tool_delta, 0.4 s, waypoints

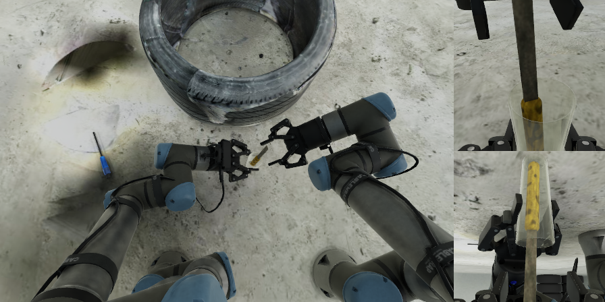R 120 672 141, -82 50 -28, 33 1 -94, 61. L 94 770 132, 91 42 1, 0 0 -100, 46. Camera 852, 0 98 22, 100 0 0

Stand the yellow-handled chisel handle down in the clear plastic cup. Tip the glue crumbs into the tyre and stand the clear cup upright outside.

R506505449505500462518 L499500500500500500540
